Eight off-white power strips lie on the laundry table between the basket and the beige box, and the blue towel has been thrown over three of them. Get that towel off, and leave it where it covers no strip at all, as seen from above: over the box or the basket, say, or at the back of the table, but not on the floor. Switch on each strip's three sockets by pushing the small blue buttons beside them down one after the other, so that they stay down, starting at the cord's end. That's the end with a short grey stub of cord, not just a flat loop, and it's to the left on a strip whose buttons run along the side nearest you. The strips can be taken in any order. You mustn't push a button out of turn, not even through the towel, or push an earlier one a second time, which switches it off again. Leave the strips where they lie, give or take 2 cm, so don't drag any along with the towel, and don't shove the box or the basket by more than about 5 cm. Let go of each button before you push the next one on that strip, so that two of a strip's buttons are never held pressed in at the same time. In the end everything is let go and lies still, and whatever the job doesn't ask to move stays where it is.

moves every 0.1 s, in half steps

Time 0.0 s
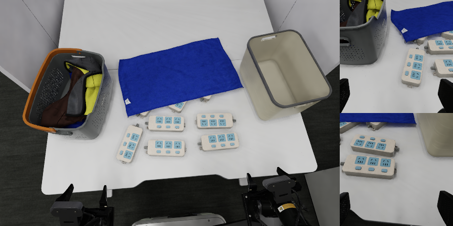C568 R577703273490561578598495517100 L432690261502549587600503496100

R499478518499488488460 L493488526491506512460
R498454536495478476460 L484474549481510521460
R497438556496470468461 L482464573479516529462
R497432568498466466480 L486458585482518533482
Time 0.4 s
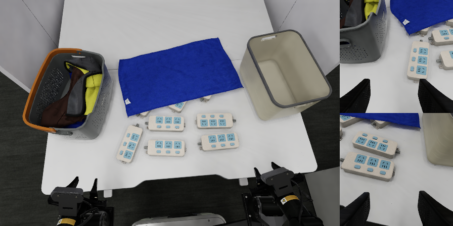C568 R576697278489566575594484529051 L430689268500560580599513490051

R497452552501476476493 L493468566491514524494
R495460556501476478500 L499476568491516524500
R493462564499474476500 L500480576491516524500
R493466558499478478500 L503480568493514522500
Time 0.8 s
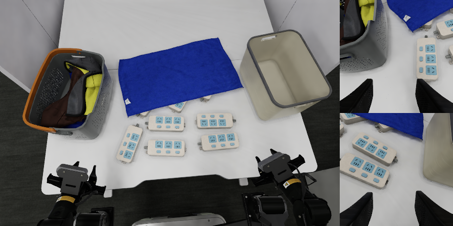C568 R575691287486568572586473542048 L429687279499567575595525479048

R495468566499476476500 L506484572493516522500
R496472574499476474500 L510490579493514524500
R499476568499480476500 L510492573493514520500
R496482574501476476500 L516498575493516520500
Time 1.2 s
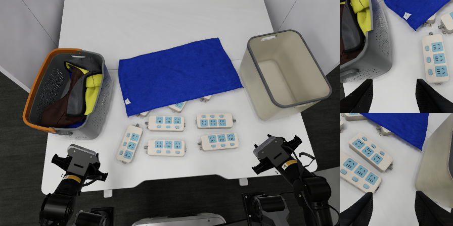C568 R575687297486571569576463554048 L430687289496572570589534470048

R494486582499476476500 L520502579493518522500
R494488578499474478500 L520504575495518520500
R492492582501476480500 L522508577495520522500
R490498584501474480500 L526514577495520522500
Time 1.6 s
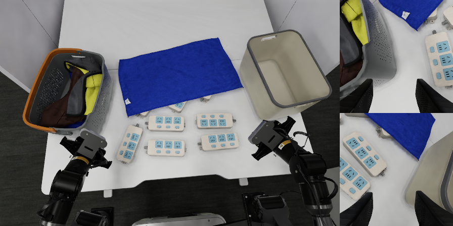C568 R573686309486574565562455564048 L432689300493576565581542459048

R492502584501476480500 L528516576495520520500
R490508584499476480500 L530520574495520520500
R490514586499476480500 L532526574493522520500
R488518587499474480500 L534528574493522520500
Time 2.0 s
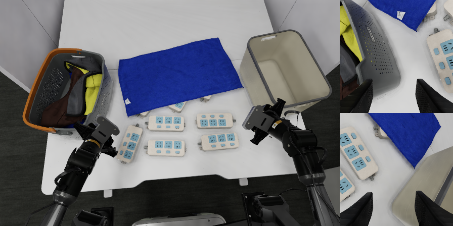C568 R572689323486578561547451573048 L436696311491580560571548447048

R488524587501474480500 L534532572493522520500
R486526585501474480500 L535536570495522518500
R484532585501474482500 L537540568495522518500
R487522561501480488500 L529526552497516512500
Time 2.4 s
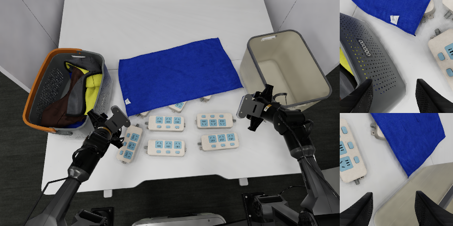C568 R570695336486580558530448580048 L440703321488582556559551437048

R489528560501480488500 L530530548497518512500
R487534563501480486500 L532538550495518512500
R486542573501478484500 L535548558495522516500
R489532558501482488500 L530536546497518512500
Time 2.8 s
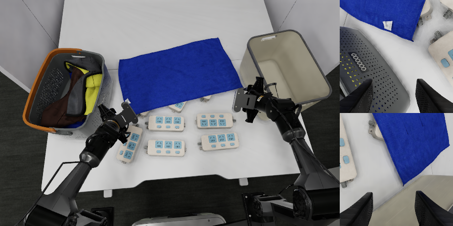C568 R569701345486582555517447583048 L443710327486584553549552430048

R489536556501482488500 L530538544497518512500
R489544560501480486500 L530544544495518512500
R487554567501478486500 L534556548493520512500
R487542551501482490500 L528542539496516510500
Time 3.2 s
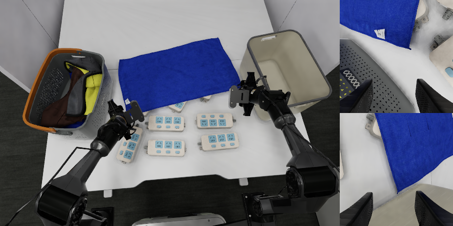C568 R568709354486584553504447585048 L447719333485585550539551424048

R488544547501482490500 L526546537496518510500
R488550549501482488500 L526552537496518510500
R487558555501480488500 L528560539496520510500
R490548546501484490500 L524548531496516508500
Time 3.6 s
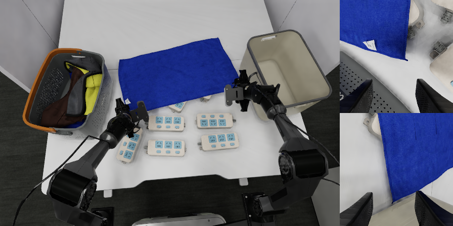C568 R566719362486585550491448585048 L449729337483587547529550418048

R492542538500486492500 L519524523500510504500
R492536532500488492500 L515506515502506500500
R493534528500488494500 L513498513
R493530524500490494500 L511496511
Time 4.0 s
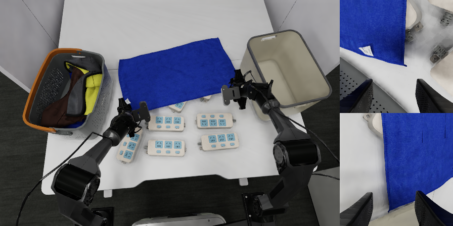C568 R565725366487586549483450585048 L450731339483587546526549417048

R495524520502492496500 L512496509
R495518518502494498500 L512498509
R495514518502494498500 L510498506
R495514516500494498500 L508500504
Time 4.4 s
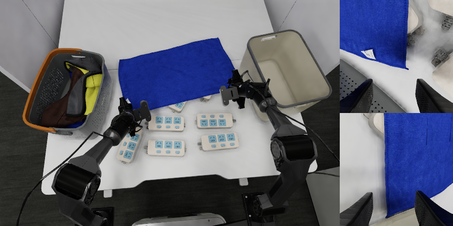C568 R565729368486587548479450584048 L451730340484587547526550417048

R495514516
R497514514500496498500
R497510512
R498504508
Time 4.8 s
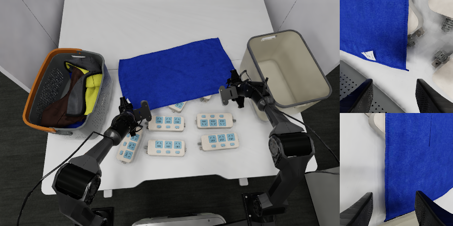C568 R565731369486587547477451584048 L451730340485587548526550417048

R498500506
R498500506
R498500506
R498500506
R498500504
hold
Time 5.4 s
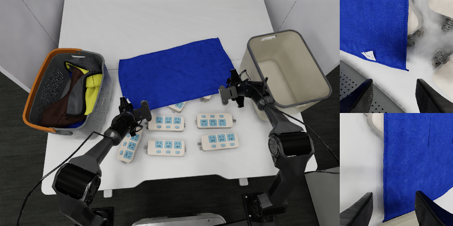C568 R565731370486587548477450584048 L451730340485587548526550417048

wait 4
R495526512 L503526514
R491552524 L507552526
R491556524 L507558528
R491562528 L498562532
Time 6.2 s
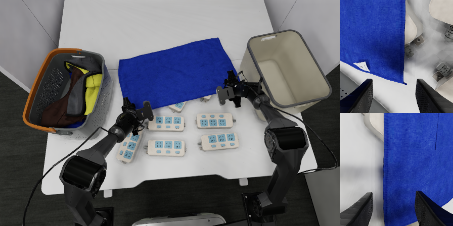C568 R563739373486587547477451584048 L453738343485587547525549417048

R490562534 L490564540
R492552534 L488554537
R495530520 L487532523
R498510508 L489510511
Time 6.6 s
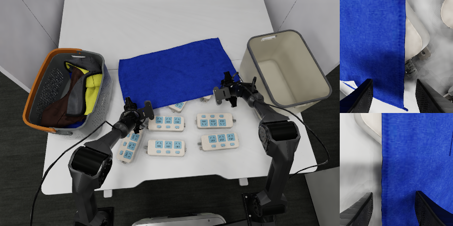C568 R562747377486587547477451584048 L452747347485587547524549417048

L492498506
L492496504
R500498500502500500460 L492498504502498502460
R500498500502500500460 L492498504500498502460
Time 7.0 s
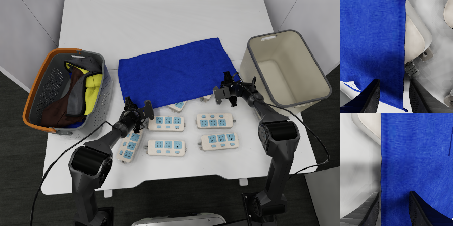C568 R562747378486587548477450583024 L452747348485587548524550417023

R500498500500500500467 L492498502500498500468
R500500496500500500485 L494500500500498500488
R500508492496500498489 L498502498500500502490
R502506492496500498490 L500502496500502502490
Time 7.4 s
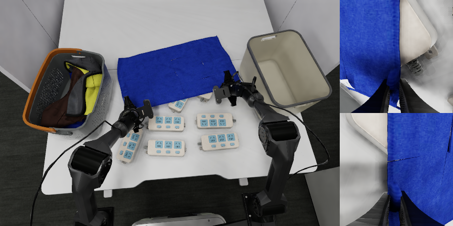C568 R562746378486586549477449583011 L451746349484586548526550418011

R502506494498500498490 L500502498498502502490
R502506494 L498502498
R502504496
R498464506504498500490 L496462508506502502490
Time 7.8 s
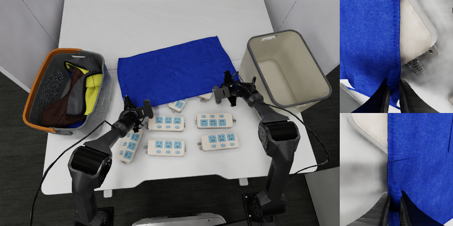C568 R562746378486586549478449583011 L451746349484586548526551418011

R495426516510500502490 L493424518512502505490
R488404543516500505490 L486402543516502505490
R480390575524502505490 L483394569520502505490
R485416563520500503490 L487424555516500503490
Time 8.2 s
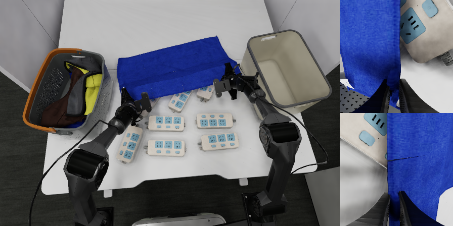C568 R560734384485582555478443579011 L449734355482582554523557421011

R490454536510500502490 L495456530508500500491
R497488512 L498480508
R500498506 L502488502
R500494506 L502488502
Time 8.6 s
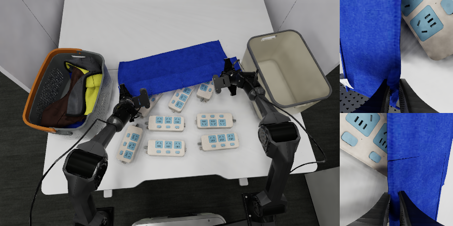C568 R559732386484582556478442579011 L448732357481581555522558422011

R500490508 L502488504
R500490508 L502488504
R500494506 L502488504
R502496502 L502492502
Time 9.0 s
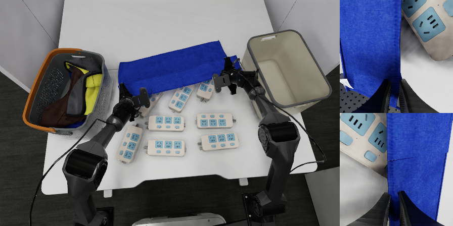C568 R559730387484581557478441578011 L448731358482581556523559422010

L500496500
hold
hold
hold
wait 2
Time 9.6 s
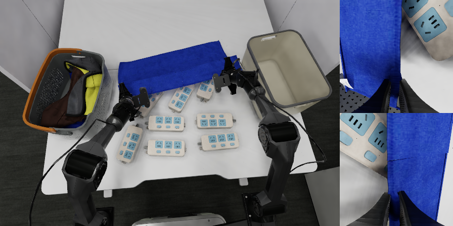C568 R559730387484581557478441578011 L448730358482581556523559422010

R497496520506504502490 L496496530506502500491
R494492540512506503490 L493492560512504503491
R494488548514506503490 L492492570514506503491
R491486556518504503490 L492496580516508503491
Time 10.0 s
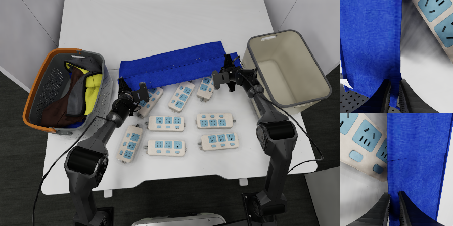C568 R558730392485578561482438576011 L447729365482578560522563425010

R489486560518504503490 L490498584516508503491
R489488554516504501490 L492498578514508503491
R489488556516504501490 L490500580516508505491
R487488557518504501490 L490502586516508505491
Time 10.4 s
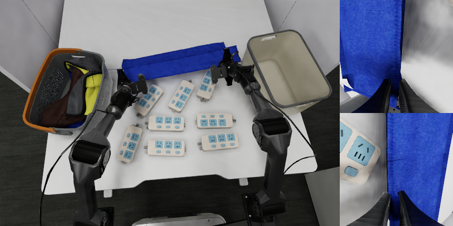C568 R557729401485573567485431571011 L445728378483572567518569430010

R489490554518504501490 L492504578514506503491
R487492553518504501490 L490508580514508503491
R485494557518504503490 L490510584516508503491
R487494553518502501490 L490512576514506503491
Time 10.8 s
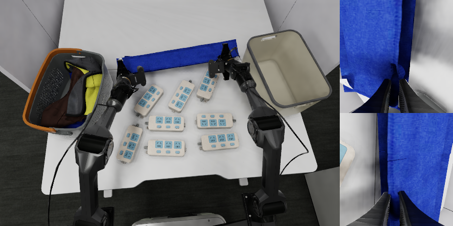C568 R556729410486567573488426566011 L443728391484566574513575436010

R485496555518502501490 L490520576514506503491
R485498553518504501490 L492526572514506501491
R486498549516504501490 L493528568514506501491
R488496533512502501490 L494524546508504500491
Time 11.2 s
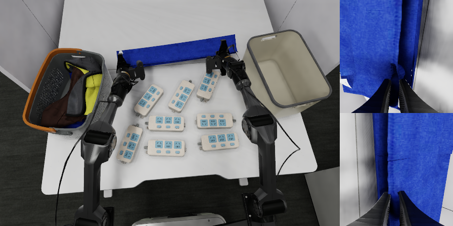C568 R555731418488561578491421560011 L442731403485560579511580441010

R489500525512500501490 L496528534506504500491
R491502520510500501490 L499532526506504500491
R491502520510500501490 L499534524506502500491
R491502520510500501490 L499534520506502500491
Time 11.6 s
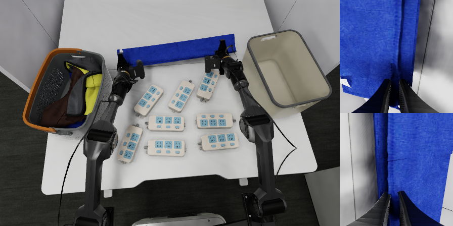C568 R555733421488559580492419558011 L441734407486558581510582443010

R491498518510500501490 L497530518
R491494516510500501490 L497524516506502502491
R489492513510500501490 L497522516506504502491
R489492513510500501490 L497522516
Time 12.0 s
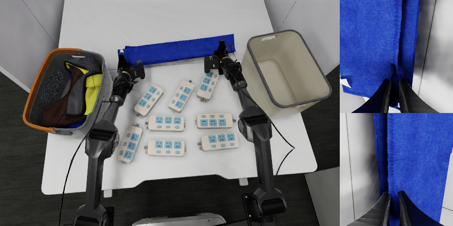C568 R555736422489557581493418557011 L441737409487555582510583446010

R489492513510500501490 L497524516
R489488511510500501490 L498520510
R492486510508500500490 L500518504
R490484507506500500490 L500516502
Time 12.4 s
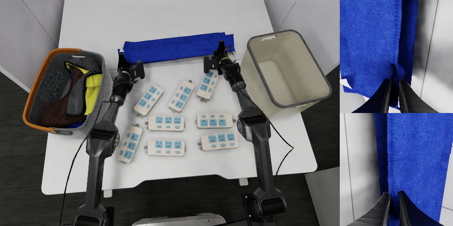C568 R554737423489556582493417555011 L441738410487554583509584447010

R492482506506500500490 L500514502
R492482504 L500514500
R492484504 L500516500
R492486504 L498514500
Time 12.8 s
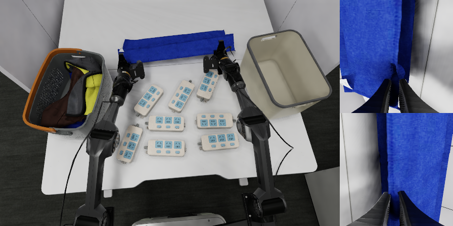C568 R554736424490555583493417555011 L441739410487554583509584446010

R494486504 L500510500
R496490502 L502504500
R498492502
R500494502
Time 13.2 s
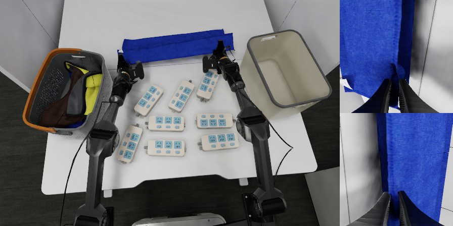C568 R553736424489555583493416554011 L440740411487555583510584446010

R500494502
R500494502
R500494502
hold
hold
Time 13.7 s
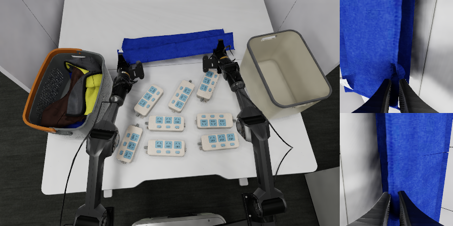C568 R553735424489554583493416554011 L440739411487554583510584446010

hold
hold
hold
hold
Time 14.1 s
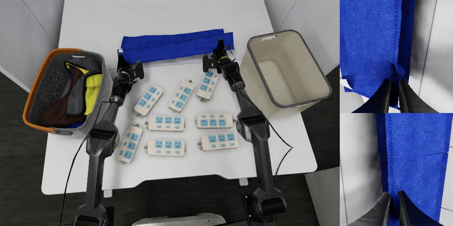C568 R553735424489554583493416553011 L440739411487554583510584446010

R500502500500500500525 L500502500502500500526
R500502498500500500525 L500502500502500500526
R502502498500500500518 L500502500500500500518
R502506498
